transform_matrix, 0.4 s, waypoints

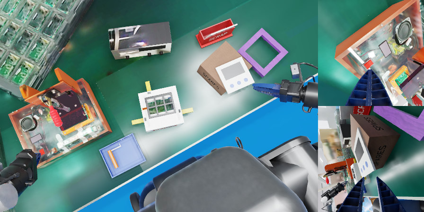R 197 -431 110, 65 61 -45, -35 -29 -89, 25. L 364 391 128, 36 -22 -91, 78 -47 42, 0. Camera 179 2 1071, 14 -8 -99, -49 -87 0
right matrix: 0.672 -0.349 0.653 0.197 -0.740 -0.287 0.608 -0.431 -0.025 -0.892 -0.451 0.110; gripper: 0.025
left matrix: 0.518 0.776 0.360 0.364 0.856 -0.470 -0.217 0.391 0.001 0.420 -0.907 0.128; gripper: 0.000

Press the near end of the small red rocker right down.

right matrix: 0.589 -0.351 0.728 0.205 -0.808 -0.263 0.527 -0.445 0.007 -0.899 -0.439 0.095; gripper: 0.026
left matrix: 0.518 0.776 0.360 0.364 0.855 -0.471 -0.216 0.390 0.002 0.420 -0.907 0.128
